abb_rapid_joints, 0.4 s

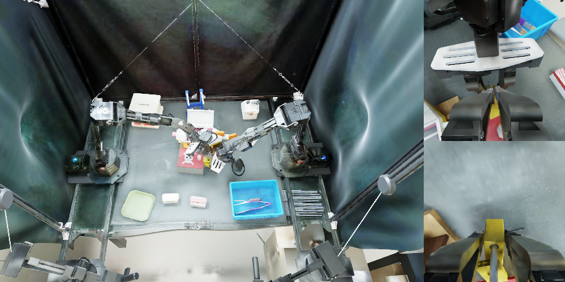R joints 9 8 28 -13 40 -136, -28 -65 50, 11 26 -96, -91 42 1, 22. L joints 8 13 14 -48 36 72, -20 -44 132, -37 -60 -71, -85 53 0, 0. Camera -690 -14 1340, 53 -3 -85, -4 -100 1
T_ROB_R: MoveAbsJ [8.5,8.1,27.8,-13.4,39.7,-136.2], vmax, fine, tool0;
T_ROB_R: g_MoveTo 21.6;
T_ROB_L: MoveAbsJ [8.1,13.1,14.0,-48.2,35.9,72.1], vmax, fine, tool0;
T_ROB_L: g_MoveTo 0.0;

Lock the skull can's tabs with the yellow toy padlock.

T_ROB_R: MoveAbsJ [8.5,8.3,28.5,-13.4,39.7,-135.9], vmax, fine, tool0;
T_ROB_R: g_MoveTo 10.3;
T_ROB_L: MoveAbsJ [8.5,13.2,14.0,-48.3,35.9,72.3], vmax, fine, tool0;
